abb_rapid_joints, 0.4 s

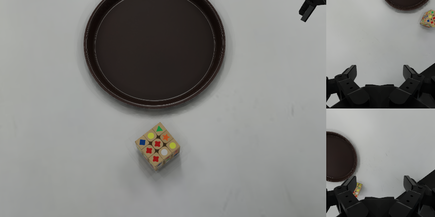R joints -205 -117 116 -89 -89 18, 328 -248 303, 1 1 -100, -67 -74 -1, 85. L joints -204 -116 115 -90 -89 17, 340 249 307, 2 1 -100, -66 -75 -2, 85. Camera 147 -2 754, 28 -4 -96, -19 -98 -1
T_ROB_R: MoveAbsJ [-204.6,-117.2,116.2,-89.2,-89.4,18.1], vmax, fine, tool0;
T_ROB_R: g_MoveTo 85.0;
T_ROB_L: MoveAbsJ [-204.3,-115.8,115.3,-90.2,-89.2,17.2], vmax, fine, tool0;
T_ROB_L: g_MoveTo 85.0;

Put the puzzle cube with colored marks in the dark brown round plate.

T_ROB_R: MoveAbsJ [-196.1,-118.0,121.2,-93.6,-89.5,30.5], vmax, fine, tool0;
